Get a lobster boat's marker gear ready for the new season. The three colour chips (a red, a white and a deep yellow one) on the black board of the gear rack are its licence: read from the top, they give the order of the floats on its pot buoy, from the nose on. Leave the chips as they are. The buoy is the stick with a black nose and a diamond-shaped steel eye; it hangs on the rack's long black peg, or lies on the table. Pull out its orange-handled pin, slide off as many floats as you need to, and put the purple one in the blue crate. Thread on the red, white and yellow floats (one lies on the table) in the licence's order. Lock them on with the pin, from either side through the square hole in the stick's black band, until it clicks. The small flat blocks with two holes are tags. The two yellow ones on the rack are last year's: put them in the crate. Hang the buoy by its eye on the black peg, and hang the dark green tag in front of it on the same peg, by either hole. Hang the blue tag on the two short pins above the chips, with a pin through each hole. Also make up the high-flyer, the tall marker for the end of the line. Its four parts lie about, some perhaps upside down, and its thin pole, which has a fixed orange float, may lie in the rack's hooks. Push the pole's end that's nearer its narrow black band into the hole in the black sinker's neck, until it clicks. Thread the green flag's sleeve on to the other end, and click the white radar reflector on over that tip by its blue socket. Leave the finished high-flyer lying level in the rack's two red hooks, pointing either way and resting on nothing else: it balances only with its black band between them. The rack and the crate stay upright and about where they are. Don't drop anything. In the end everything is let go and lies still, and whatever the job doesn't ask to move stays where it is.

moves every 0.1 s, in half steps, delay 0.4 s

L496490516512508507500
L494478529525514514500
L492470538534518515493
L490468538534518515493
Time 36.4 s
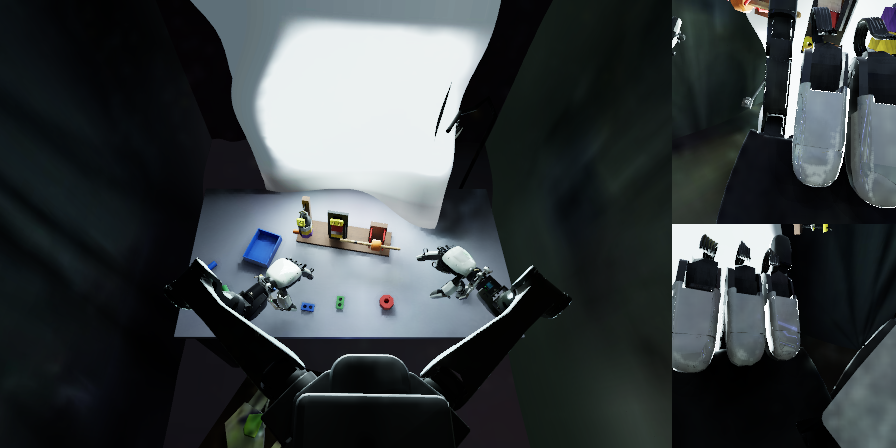C559 R572772365407533482528528408094 L471792359561577481546485588094

L492470536532518516491
L491470534532518516493
L491470532532518516492
L492470529532518516494
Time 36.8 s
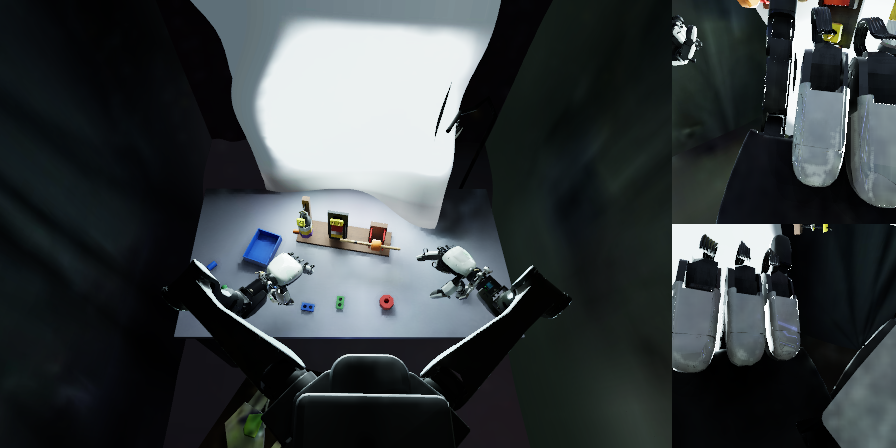C559 R572772365407533482528528408094 L469789364552585489556476580093

L496470528533518513492
L497472526533518513493
L499474525531518514491
L501474525532520516494
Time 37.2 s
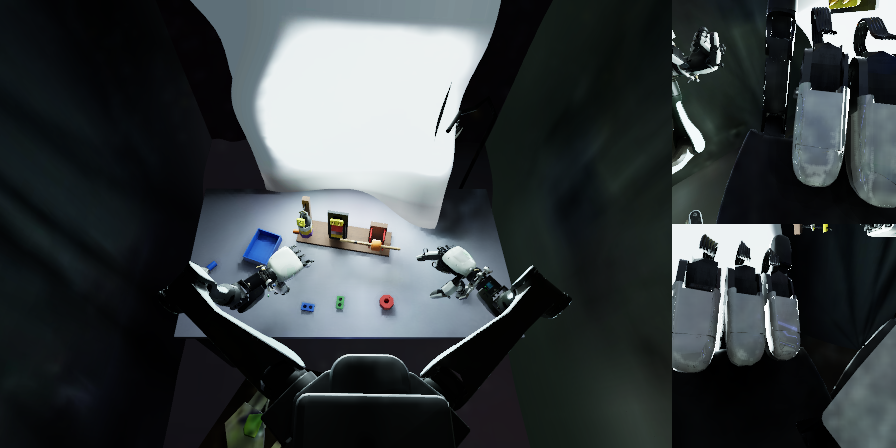C559 R572772365407533482528528408094 L467784371540592504569468565083

L503474526532520516492
L505476524531518514494
L505476526532518516492
L507478525532518516494
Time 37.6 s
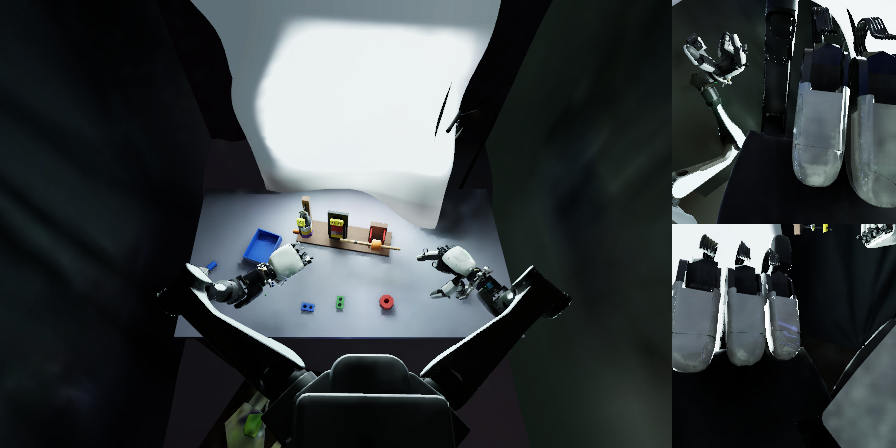C559 R572772365407533482528528408094 L466779376531593521580463547074

L508478527532516516493
L508480527532516516495
L510480526532516516494
L510480526532514516495
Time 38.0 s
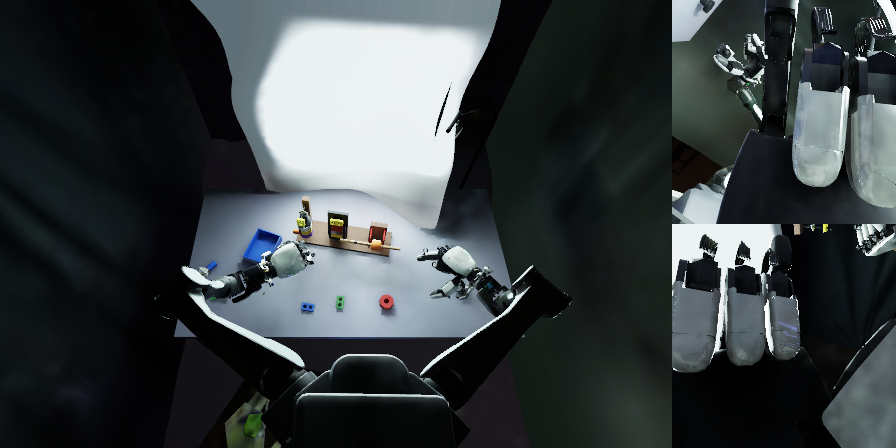C559 R572772365407533482528528408094 L467774382524589539589464528066

L510478526532514516494
L510478526532514516500
L508478527534512515495
L506478527534510515500
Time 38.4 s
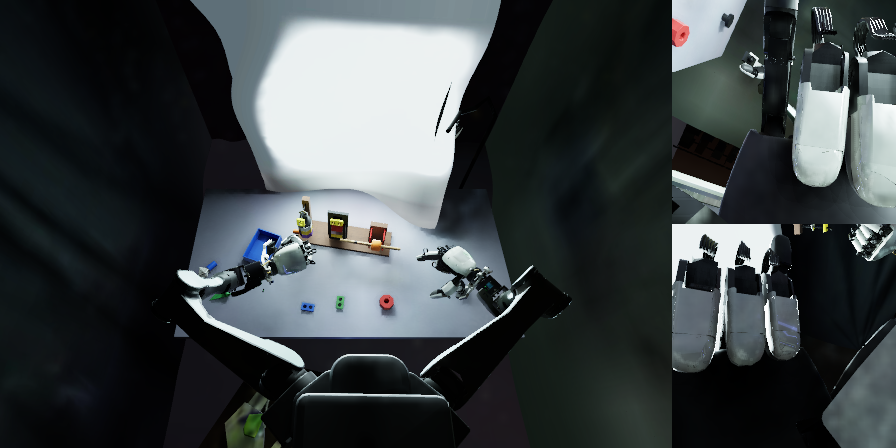C559 R572772365407533482528528408094 L468769388518580557595471510059

L508478527532510518495
L508476527532510518500
L507474525532510518495
L505476524534510517500
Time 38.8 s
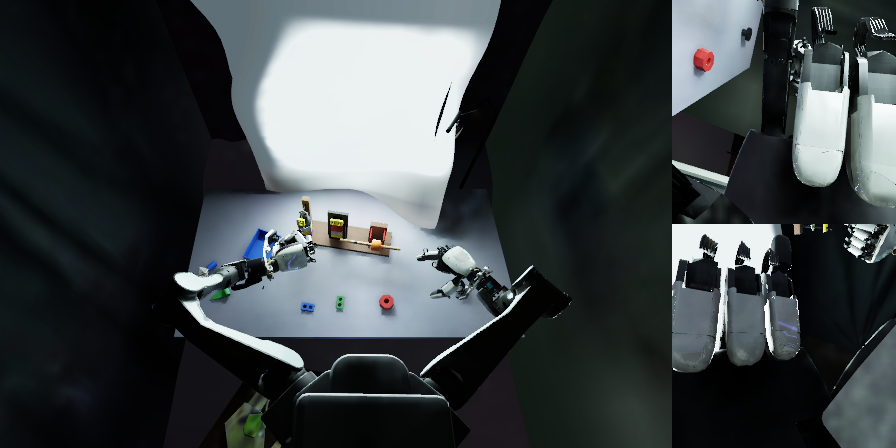C559 R572772365407533482528528408094 L469764393515565574598482496053

L504488513519506509500
L504500505
L504502499
L504502499
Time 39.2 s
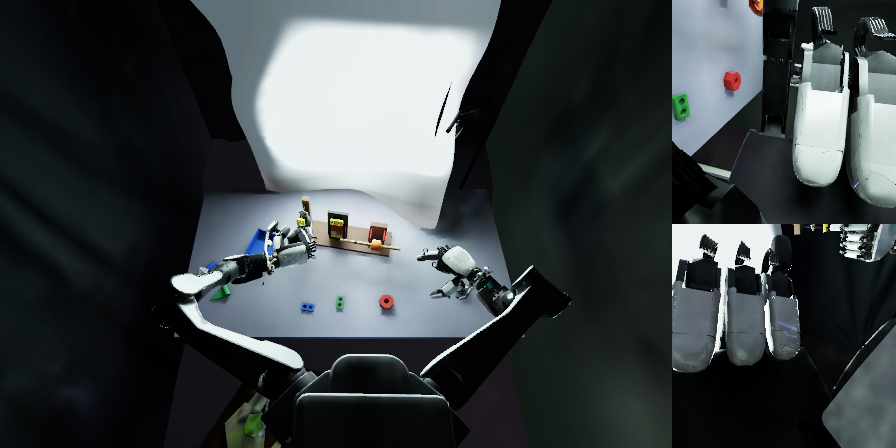C559 R572772365407533482528528408094 L469758399513547587599497487049

L504502499
L504502499
hold
hold
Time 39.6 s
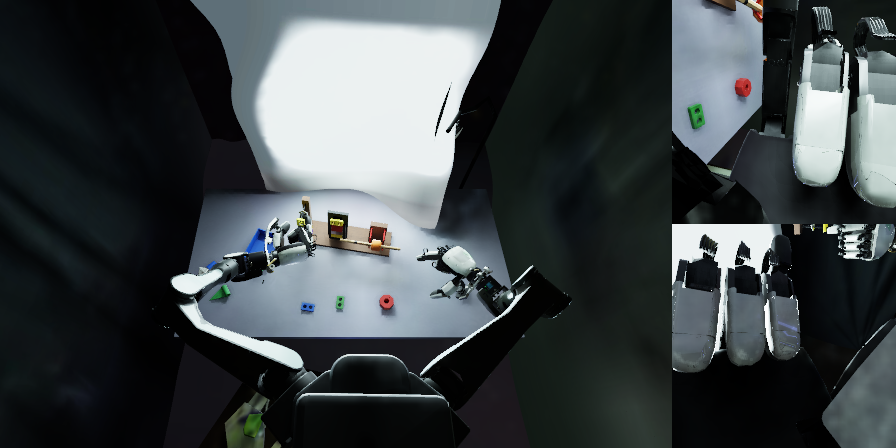C559 R572772365407533482528528408094 L470757400513542590599501485048

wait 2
L501506510501498502500
L501510518
L502512522
L504512520502498499500
L503510516
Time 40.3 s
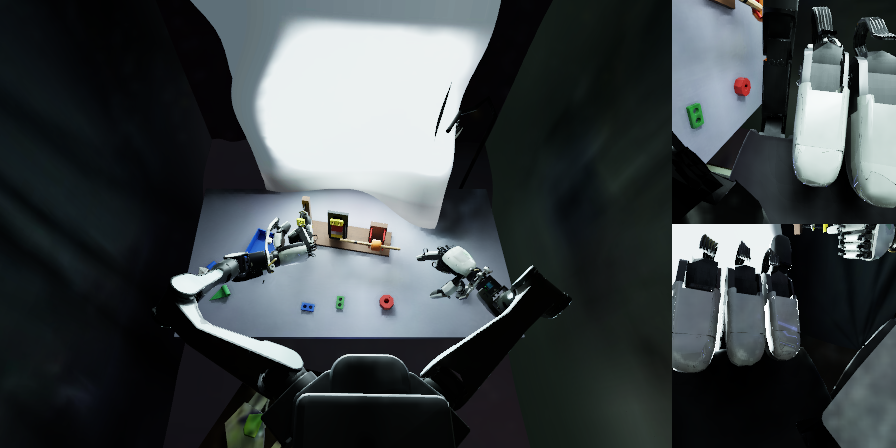C559 R572772365407533482528528408094 L470757400513542590599501485048

L502510514
L500506508
L501504510
L503504512
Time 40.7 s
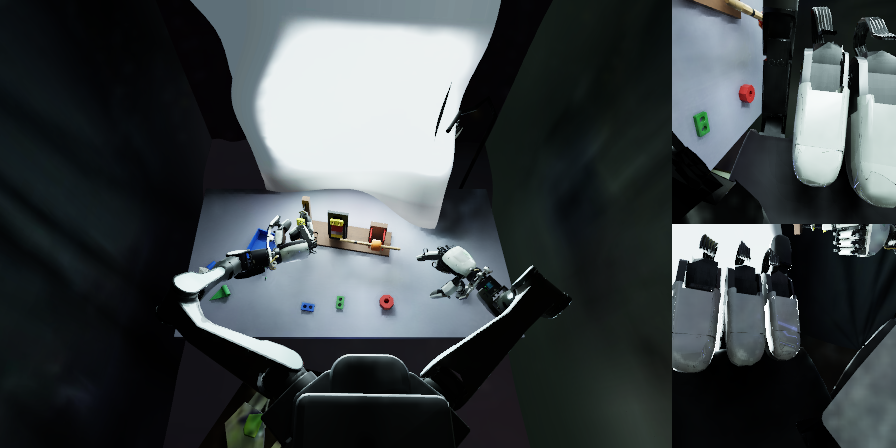C559 R572772365407533482528528408094 L470759404512542590599502486048

L503504510
L501502504500498500495
L501502502500498500495
L498500501500500500489
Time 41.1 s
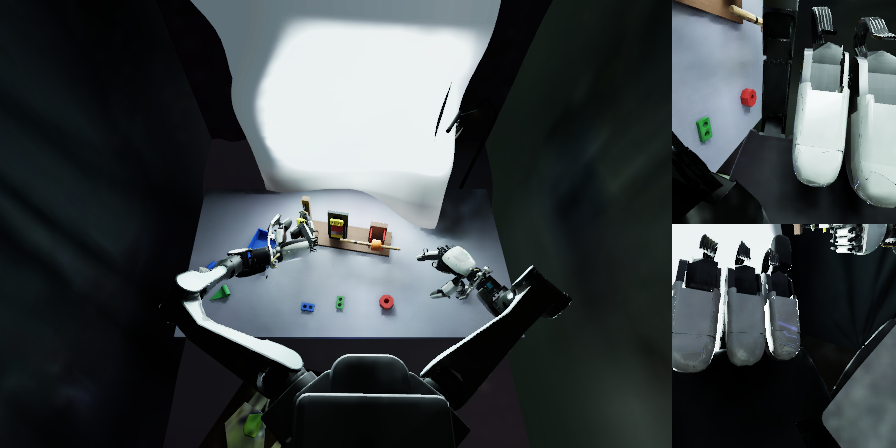C559 R572772365407533482528528408094 L470760406511542590599501487048

L500498500500500500489
L500498500500500500489
L500498500500500500489
L500500500500500500489
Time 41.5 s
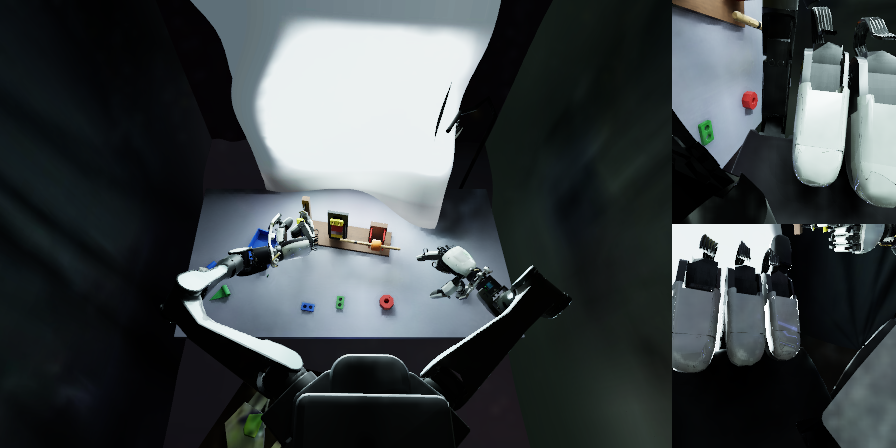C559 R572772365407533482528528408094 L471761407511542590599502487043

L500500500500500500489
L500500500500500500489
L498500501500500500490
L500500500500500500495
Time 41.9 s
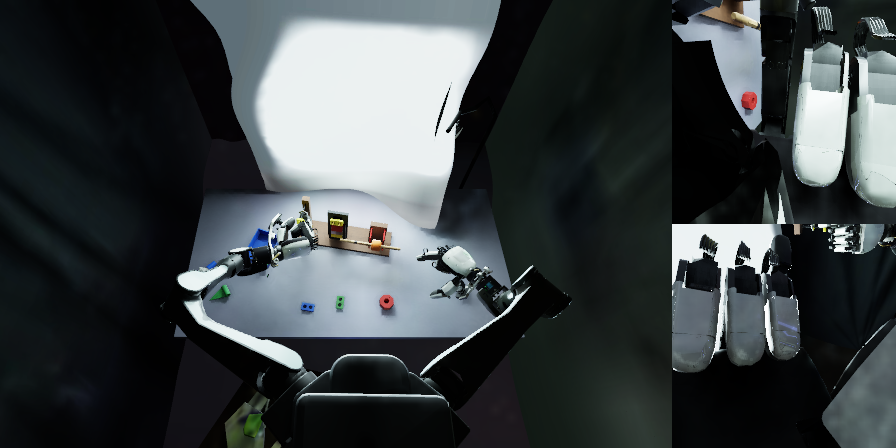C559 R572772365407533482528528408094 L471761407511542590599501487028

L500500500500500500495
L500500500500500500495
L500500500500500500505
hold
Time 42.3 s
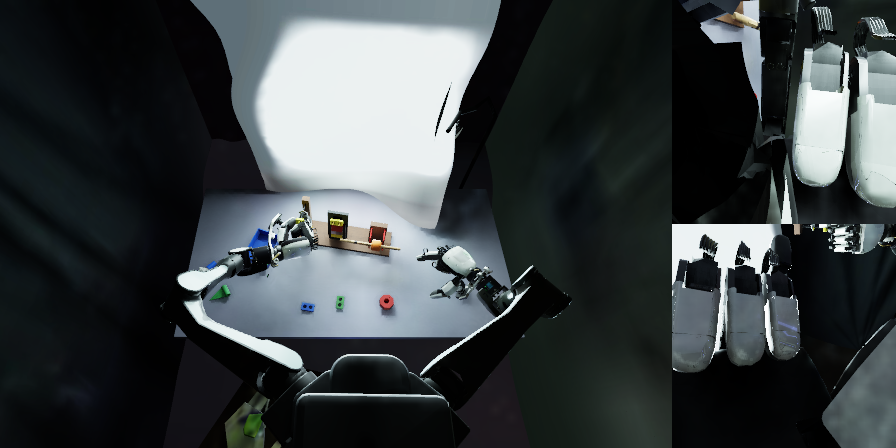C559 R572772365407533482528528408094 L471761407511542590599501487025

hold
L498496494487500504500
L497492488471500506500
L496490485465500510500
L492490486468500511500
L491486482472500510500
L491484478478502509500
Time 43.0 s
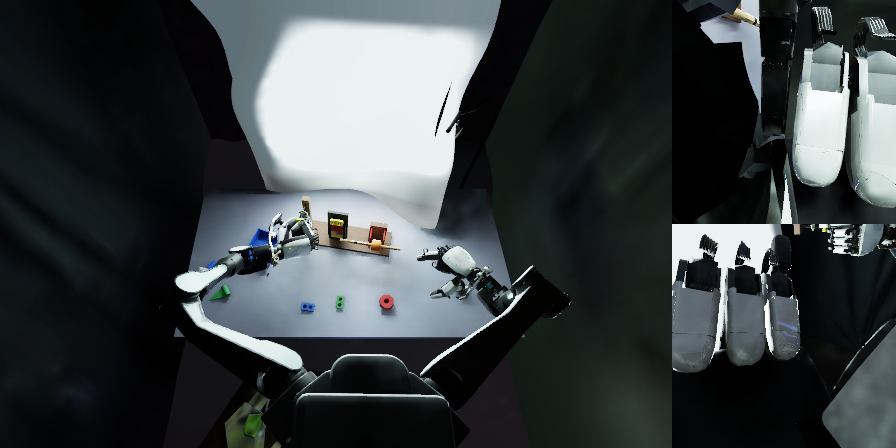C559 R572772365407533482528528408094 L471761406511549586599500487025

L492480471490502507500
L492476465
L489480464
L488484466
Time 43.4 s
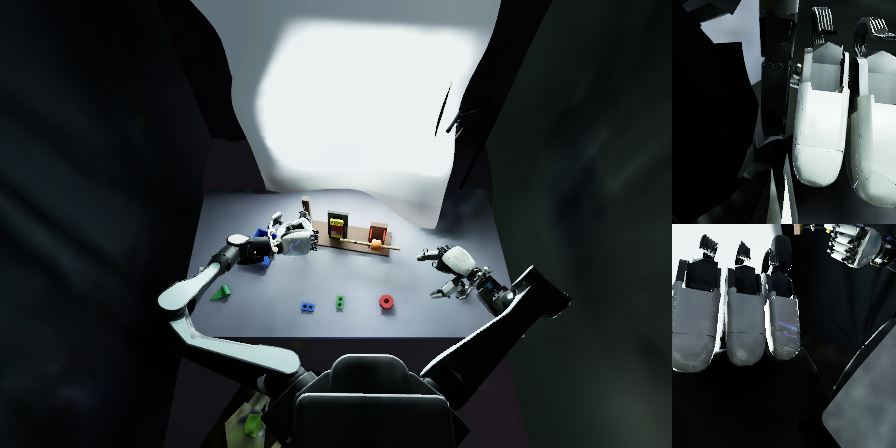C559 R572772365407533482528528408094 L470760402508571570599501487025

L486496475494498502500
L486508481490498501500
L476524482480494502500
L464540477468492503500
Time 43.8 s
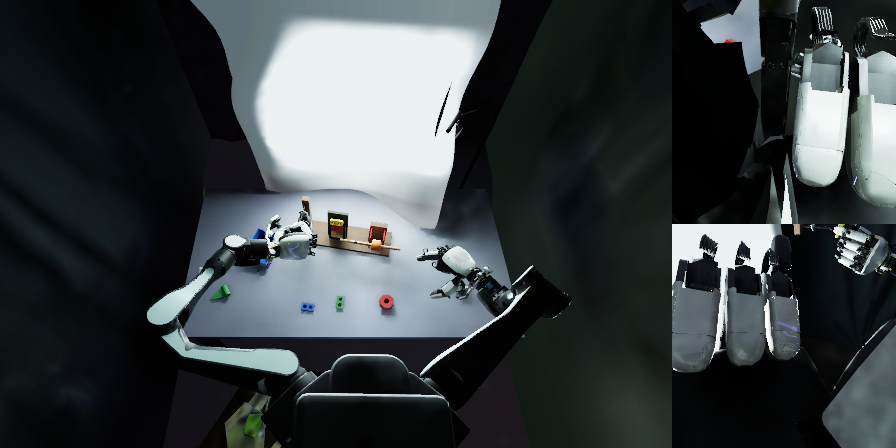C559 R572772365407533482528528408094 L469757396507573568599503486024

L455536490468488503500
L449530504469484501500
L443520525474480497500
L440516538477478494500
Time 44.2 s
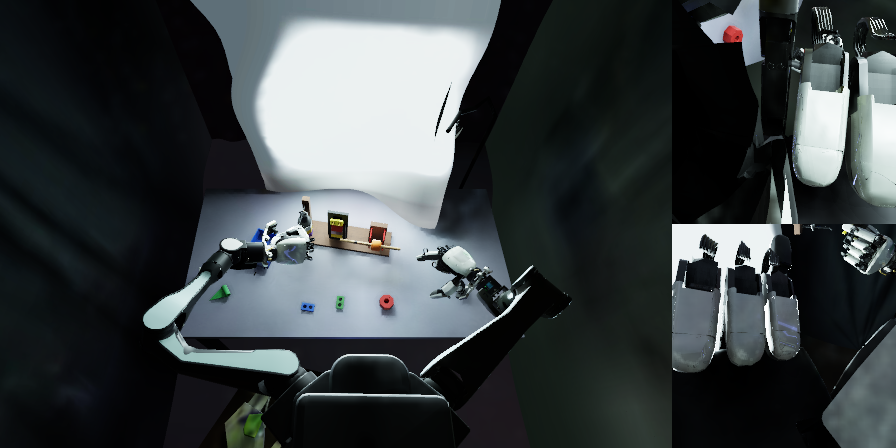C559 R572772365407533482528528408094 L466760391505581559599502489024

L458508533486484496500
L458508535488486495500
L453510539486486494500
L443512546486482494500
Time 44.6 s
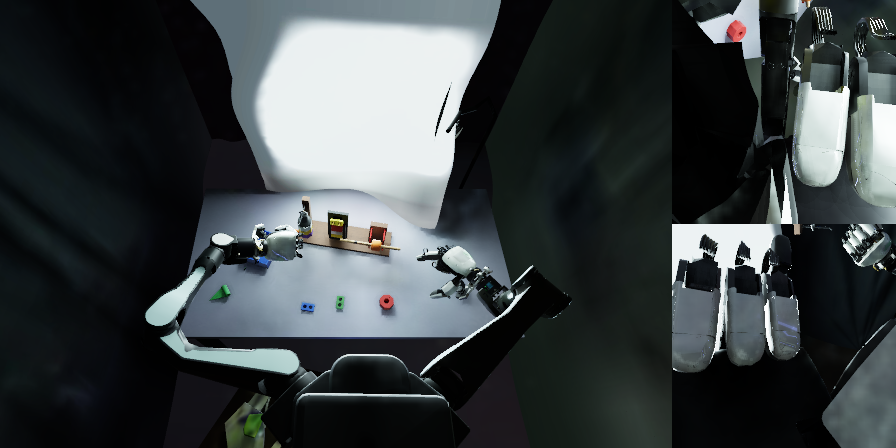C559 R572772365407533482528528408094 L456765393500591541600500501024

L441520546482480495500
L444528545480482495500
L455528540484486496500
L465540537480486497500
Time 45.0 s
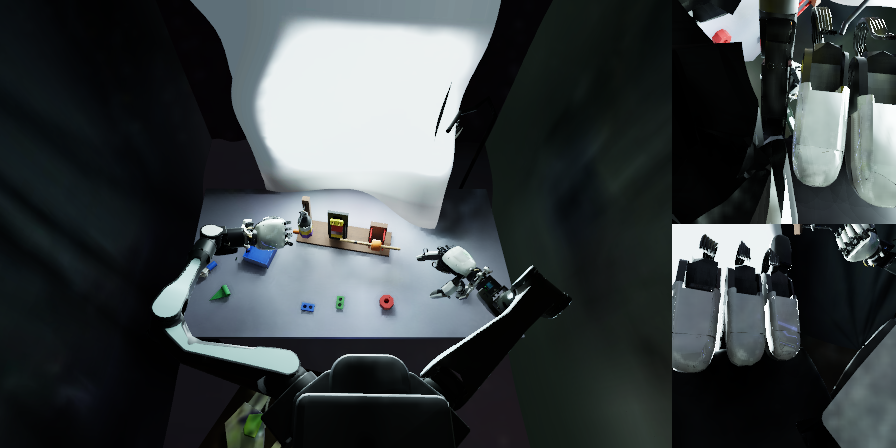C559 R572772365407533482528528408094 L446767399500595531599496512024

L470556534474484495500
L487570529474484495500
L502578522476484497500
L512564513480490497500
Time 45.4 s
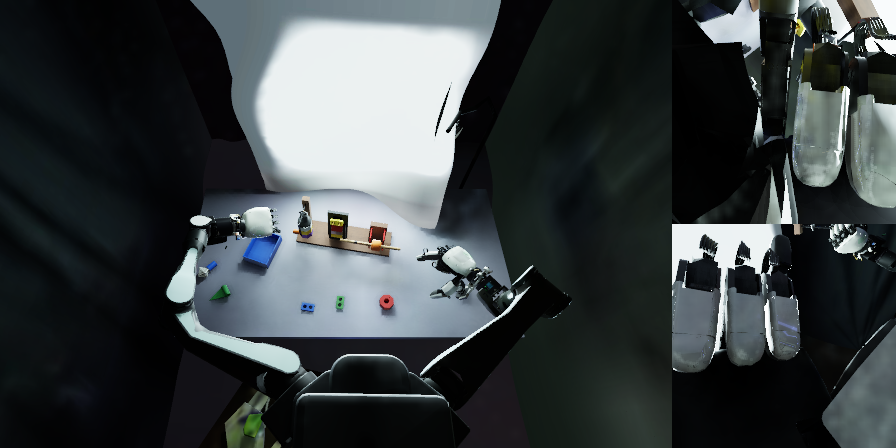C559 R572772365407533482528528408094 L435771407500598518597495525024

L517564508485492498500
L516562506489494497500
L511560501489494497500
L511538501493496498500
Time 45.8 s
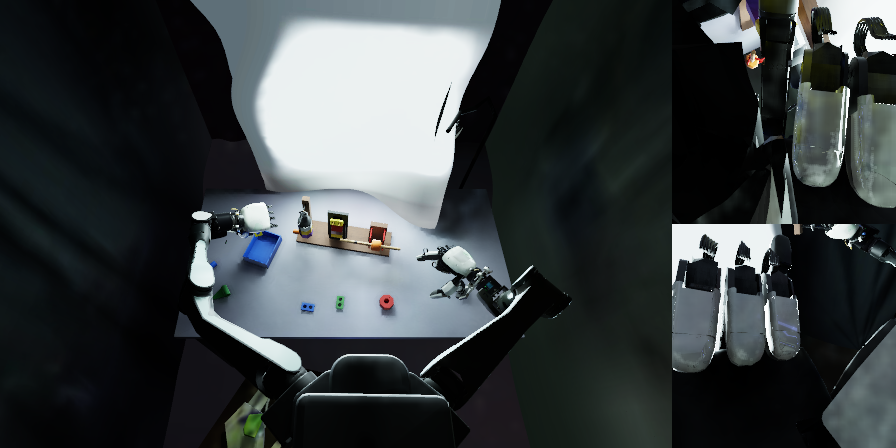C559 R572772365407533482528528408094 L432783412502600501593498537024

L508532500
L504530499
L499530498
L502526499
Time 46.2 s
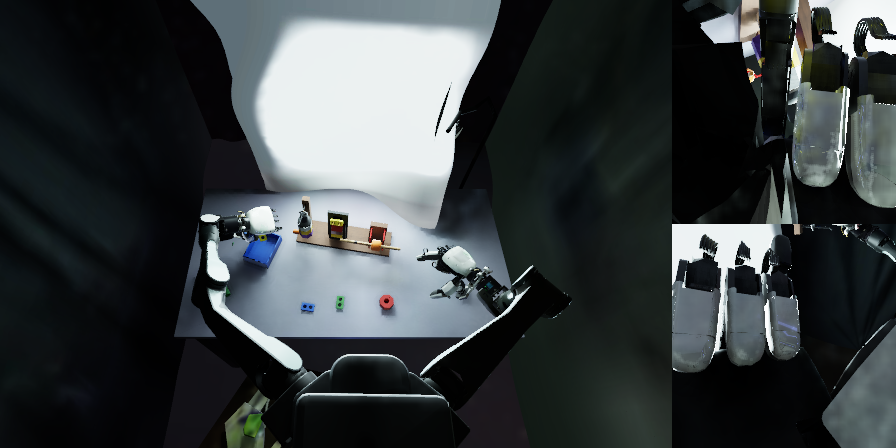C559 R572772365407533482528528408094 L434793413503600494591500542024

L504522499
L504520499
L502518499
L502518499
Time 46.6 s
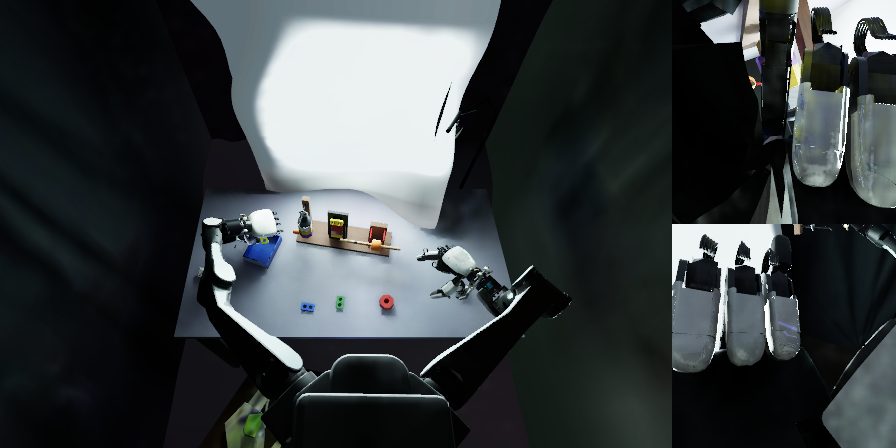C559 R572772365407533482528528408094 L434798413504600493591500542024

L502516499
L502510499
L502506499
L502502499500500500516
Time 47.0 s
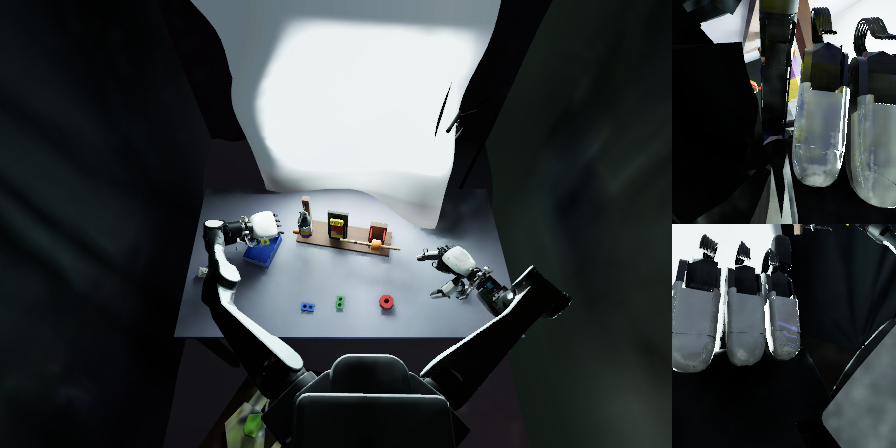C559 R572772365407533482528528408094 L435802413504600493591500542024

L501502498500500500516
L501502498500500500510
L499502498500500500507
L496500501500500500505
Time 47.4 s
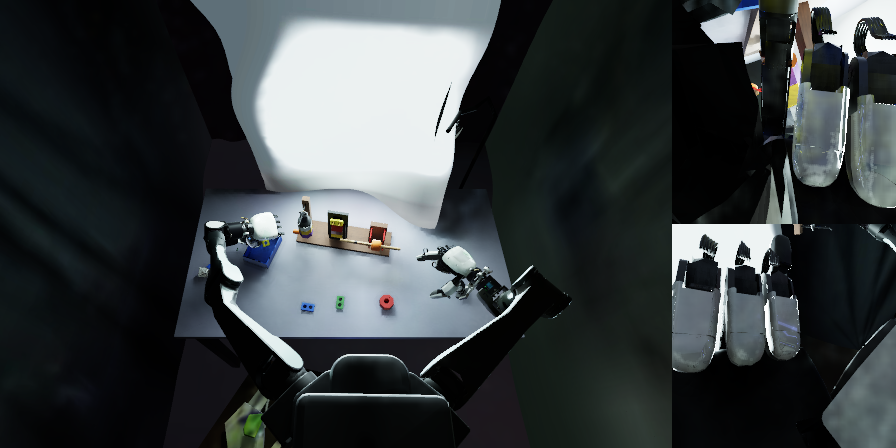C559 R572772365407533482528528408094 L435803413504600493591500542024

L498498501500500500505
hold
hold
hold
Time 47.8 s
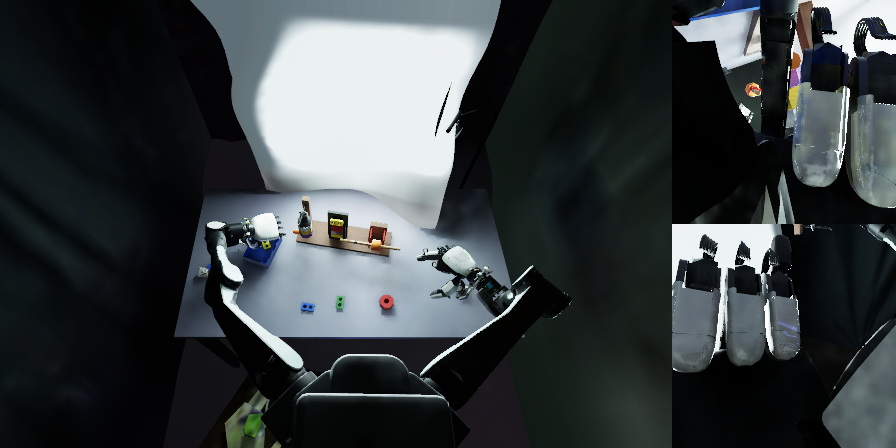C559 R572772365407533482528528408094 L435804413504600492591499542029

hold
hold
hold
L500474500
